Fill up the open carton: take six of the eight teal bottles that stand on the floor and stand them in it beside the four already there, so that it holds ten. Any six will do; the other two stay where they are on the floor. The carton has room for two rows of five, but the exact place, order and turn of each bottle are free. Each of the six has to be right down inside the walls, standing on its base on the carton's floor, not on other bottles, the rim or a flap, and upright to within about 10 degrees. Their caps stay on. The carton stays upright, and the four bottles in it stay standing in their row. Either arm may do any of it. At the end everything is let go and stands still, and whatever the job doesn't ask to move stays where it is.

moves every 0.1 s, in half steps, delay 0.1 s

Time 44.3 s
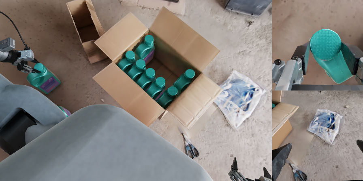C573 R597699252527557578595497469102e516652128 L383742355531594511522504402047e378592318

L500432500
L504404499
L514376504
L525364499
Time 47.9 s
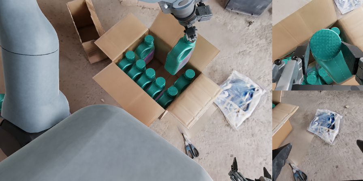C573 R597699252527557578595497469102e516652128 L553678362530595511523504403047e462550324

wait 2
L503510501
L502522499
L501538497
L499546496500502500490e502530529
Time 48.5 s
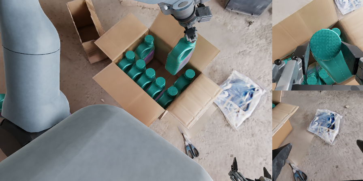C573 R597699252527557578595497469102e516652128 L554680362531594512523505403047e463551325

L499550496e499534532
L501548496
L502552495
L500556500
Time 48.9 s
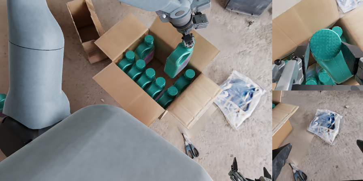C573 R597699252527557578595497469102e516652128 L554689362531594512522505403047e463557331

L499568498e507550538
L499576498e507560542
L506592492
L509602490
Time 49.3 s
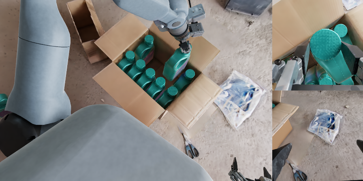C573 R597699252527557578595497469102e516652128 L554703362531594512522505403047e466567337

L506612492e523590541
L506614492e515600541
L504608494
L502600495
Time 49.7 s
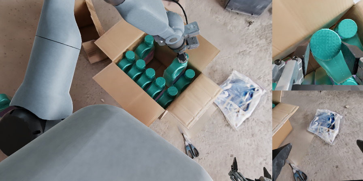C573 R597699252527557578595497469102e516652128 L555724361531594512522505403047e470583344

L502578499
L499562498e499560515
L501538502e488546515
L499526498
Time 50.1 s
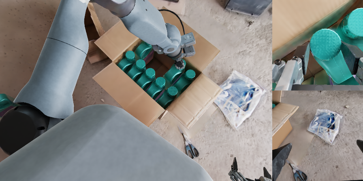C573 R597699252527557578595497469102e516652128 L555739361530595512522505403047e473595347

L504514499
L502510499
L503504501
Le493508505
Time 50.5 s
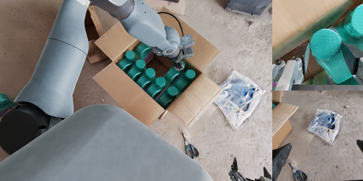C573 R597699252527557578595497469102e516652128 L555742361531595511523504403047e472599348

Le493508505
hold
hold
hold
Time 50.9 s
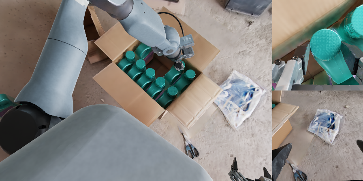C573 R597699252527557578595497469102e516652128 L555742361531595511522504403047e471600348

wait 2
L499500498500500500528
L499500498498500501528
L499502498498500501522
L501500502500500500506
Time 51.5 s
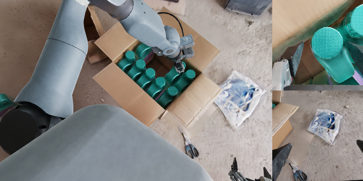C573 R597699252527557578595497469102e516652128 L555742360531595511522504403070e472600348

hold
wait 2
L500484500
L500470500
L496438501
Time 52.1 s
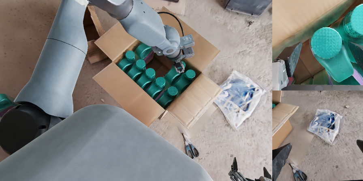C573 R597699252527557578595497469102e516652128 L555741360530595511522504403073e470598348

L491416499
L460416501e432440501
L431430497e413446501
L390456490499500503500
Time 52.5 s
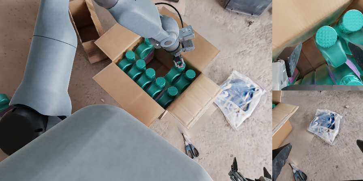C573 R597699252527557578595497469102e516652128 L552727361531594511522505403073e463589348

L369470485499500504500
L352486478498498505500
L353494474e371484484
L353498469498500505500e367492477
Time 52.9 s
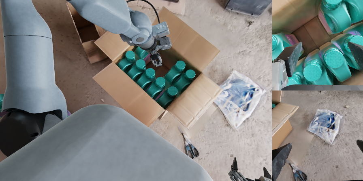C573 R597699252527557578595497469102e516652128 L524721359529595511522505403073e439580346

L354500465496498506500
L360498459498498505500
L357500455498498505500
L364500451498498505500
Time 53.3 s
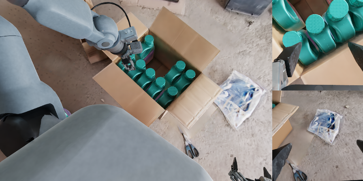C573 R597699252527557578595497469102e516652128 L498721354526596511522505403073e416579341

L368500451498496505500e396486429
L375498447e425472431
L379498446497496503500
L375498442496496506500
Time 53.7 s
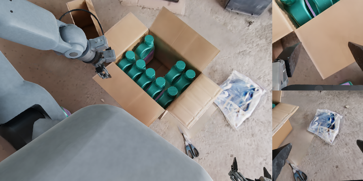C573 R597699252527557578595497469102e516652128 L469721343523597510523505403073e397574327

L372500439496498508500
L366500429498498507500
L364500423498496505500
L366502416496496506500
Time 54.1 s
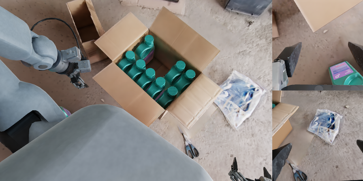C573 R597699252527557578595497469102e516652128 L445721331521597509523504403073e399562320

L365502414496496508500
L373504411498496507500
L377508410496496508500
L400514421496496506500
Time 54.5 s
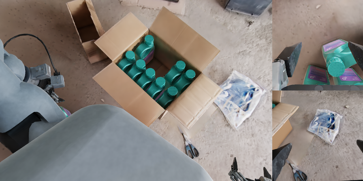C573 R597699252527557578595497469102e516652128 L421722315518598509523504403073e402559319

L416518437498496505500
L445520460
L466520476
L485512493
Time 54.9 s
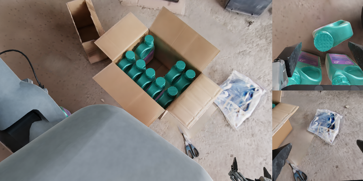C573 R597699252527557578595497469102e516652128 L407725304516598508525504403073e398564322

L492504496
L496500499
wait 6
L498518501
L498536501
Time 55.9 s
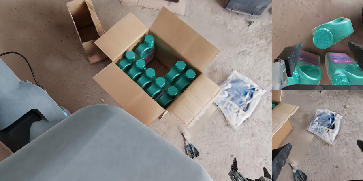C573 R597699252527557578595497469102e516652128 L406727303516598508525504403073e396567322

L501562502
L499582503
L501568504
L500544506
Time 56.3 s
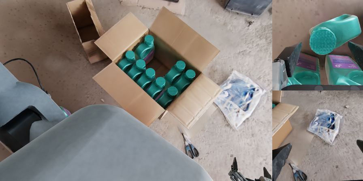C573 R597699252527557578595497469102e516652128 L406739303516599507525503403073e389578323

L498520507
L499508503
L501500502
L503500501
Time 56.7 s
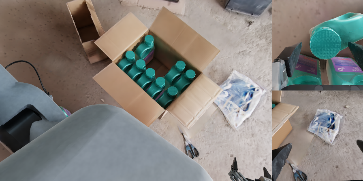C573 R597699252527557578595497469102e516652128 L405743303516598508525504403073e386582323

hold
L501500502500500500461
L501500502500500500461
L500500500500500500471
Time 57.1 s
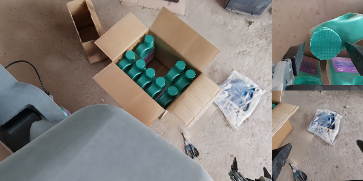C573 R597699252527557578595497469102e516652128 L406743303516598508525504403055e386582323

L500500500500500500487
L500500500500500500487
L500500500500500500487
L500486500
L500470500
L502434499
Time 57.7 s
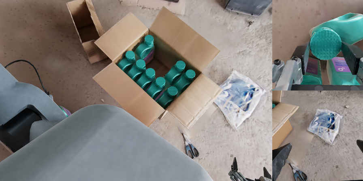C573 R597699252527557578595497469102e516652128 L406743304516598508525504403048e387582323

L503406497
L508378506
L516364509498502501490
L528362524500506500490
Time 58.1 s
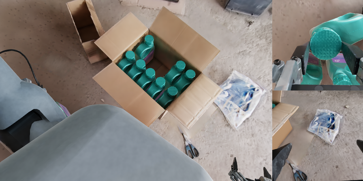C573 R597699252527557578595497469102e516652128 L407721305516598507524503403048e403561321

L537368533500508500490
L552378550502512499490
L563386563502516499490e601408385
L577402572502524499490e570428380
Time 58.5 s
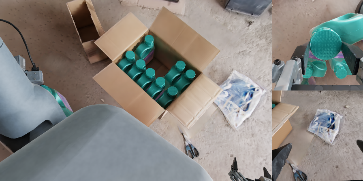C573 R597699252527557578595497469102e516652128 L414695312516599505518502402048e430539310

L591412589506528498490
L600430590504534499490
L602444591502538499490e500482445
L610460588502542499490e463492467
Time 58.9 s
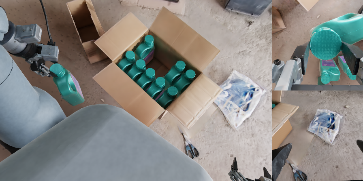C573 R597699252527557578595497469102e516652128 L432679327517599502499502400048e443530293

L626462597505544496490
L628476586504546499490
L624486581503548501490e480518552
L628494573500548500490e470526564
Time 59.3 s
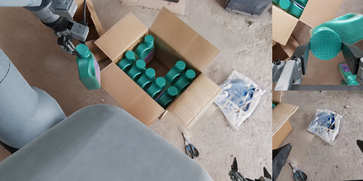C573 R597699252527557578595497469102e516652128 L454673342517599497469503405048e442530294

L639494576502548495490
L639496569502546499490
L639498561502546499490e532540578
L643498557502546499490e530546578
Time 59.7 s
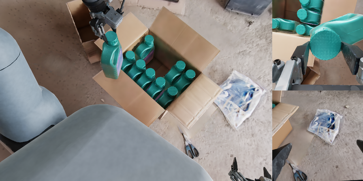C573 R597699252527557578595497469102e516652128 L479673354515599492440502420048e444536308

L648498551501542497490
L650498546501540497490
L646500541501538497490e565560564
L643504538501532497490e558566562
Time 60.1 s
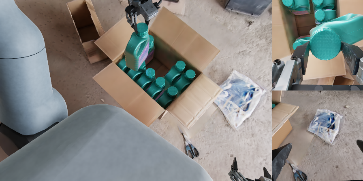C573 R597699252527557578595497469102e516652128 L506673362512599487419502442048e455546321

L645506531501526497490
L621512523501520497490
L597518516501516497490e547560536
L553522513502508499490e515548535
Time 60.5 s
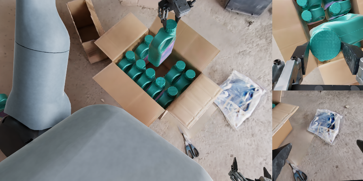C573 R597699252527557578595497469102e516652128 L530675367510599486410503457048e468558329

L536522504
L512512504
L504504505
L501498504
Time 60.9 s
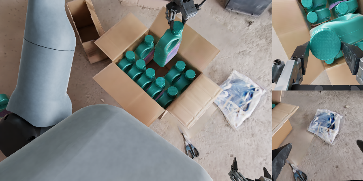C573 R597699252527557578595497469102e516652128 L536678368510598486409503459048e470564334

hold
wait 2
L503510501
L503522501
L499536498
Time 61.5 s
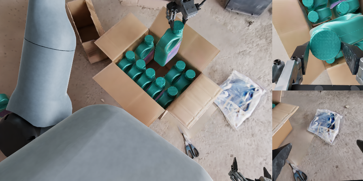C573 R597699252527557578595497469102e516652128 L536679368510598486409504459048e470564334

L497544499e487530524
L495548498e483534529
L502548493
L502552495
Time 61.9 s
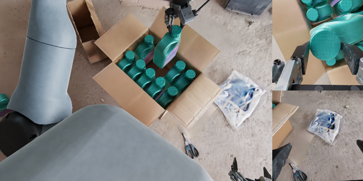C573 R597699252527557578595497469102e516652128 L536687369510599487409504459048e469569337

L499556498
L499568498e500546523
L499576498e499554526
L506590492
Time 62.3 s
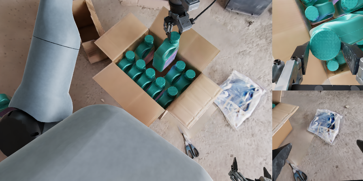C573 R597699252527557578595497469102e516652128 L536700369510599487409504459048e471577341

L508600493
L506610494
L502614495e512588521
L499608496e505590520
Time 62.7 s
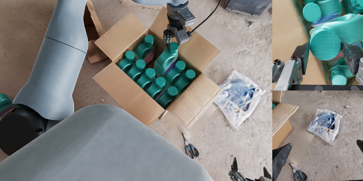C573 R597699252527557578595497469102e516652128 L538717367511598486409504459048e475588344

L502600495
L502576499
L500558500
L501536504
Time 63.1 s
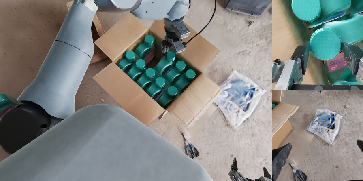C573 R597699252527557578595497469102e516652128 L538738367510598486409503459048e477604347

L499526503e491530505
L499516503e486522507
L502510499
hold
